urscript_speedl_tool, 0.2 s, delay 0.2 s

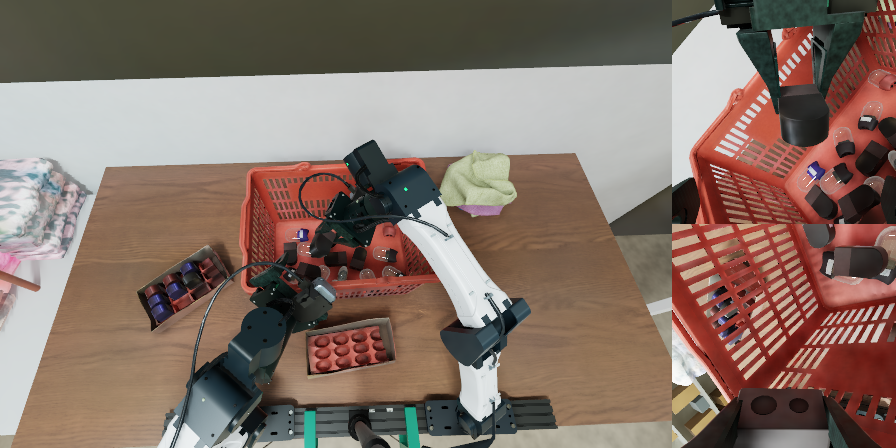R -16 628 303, -61 79 1, 73 57 -39, 36. L -61 588 203, 29 34 89, 67 60 -45, 88. Camera 916, 0 89 46, 100 0 0

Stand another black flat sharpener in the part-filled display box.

speedl(in_tool([0.006, 0.002, 0.005, 0.00, 0.02, -0.01]), a=5) # right
rq_move(182) # right
speedl(in_tool([0.004, -0.001, -0.006, 0.00, 0.00, 0.00]), a=5) # left
rq_move(9) # left
